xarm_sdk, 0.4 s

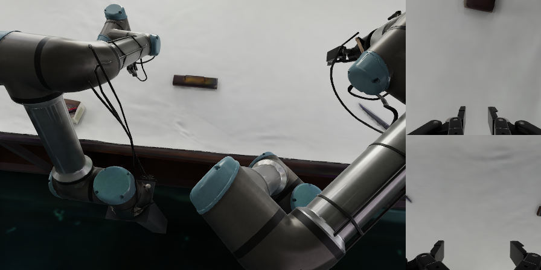R 378 -364 437, 50 -2 -87, 0 100 -2, 88. L 589 408 85, -1 0 -100, -98 -19 1, 34. Camera -184 24 954, 47 2 -88, 9 -100 2
right.set_servo_cartesian([377.5, -363.9, 437.4, -178.8, 29.9, -179.5])
right.set_gripper_position(850)
left.set_servo_cartesian([589.1, 407.9, 85.4, 179.7, 0.1, -79.0])
left.set_gripper_position(326)

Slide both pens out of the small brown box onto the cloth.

left.set_servo_cartesian([499.3, 567.6, 86.1, 179.7, 0.2, -71.7])
left.set_gripper_position(328)
